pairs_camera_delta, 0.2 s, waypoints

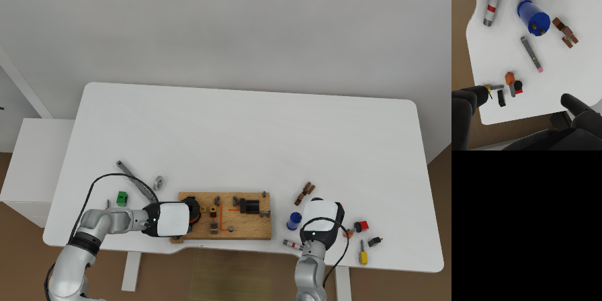R 259 189 1056, 42 14 90, -10 -98 20, 85, tips -8 59 198, -16 164 200, -17 98 120, -37 101 116, -58 103 121. L -147 213 1103, 4 21 98, 100 4 -5, 31, tips -6 81 198, -5 127 203, 5 92 124, 26 97 121, 46 101 126. Camera 1193, 0 -45 -89

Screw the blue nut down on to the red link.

R: position x=-1 y=+0 z=+0 rotation rx=+0.1 ry=+0.0 rz=+0.3 grip=+4 thumb thumb_x=+0 thumb_y=+0 thumb_z=+0 index index_x=+0 index_y=+0 index_z=+0 | L: position x=+0 y=+3 z=+1 rotation rx=-0.7 ry=+4.1 rz=+7.4 grip=-31 thumb thumb_x=+0 thumb_y=+0 thumb_z=+0 index index_x=+0 index_y=+0 index_z=+0
